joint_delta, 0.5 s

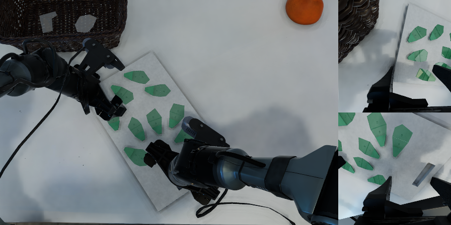R joints 66 109 -54 -5 29 104, 150 10 27, 9 15 -98, -55 -82 -17, 100. L joints -11 109 -52 -35 32 58, 320 176 24, 10 -34 -93, -64 -74 20, 100. Camera 4 -4 851, 32 4 -95, 3 -100 -3

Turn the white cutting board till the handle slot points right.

R410455547574444231500 L443427595556474290500
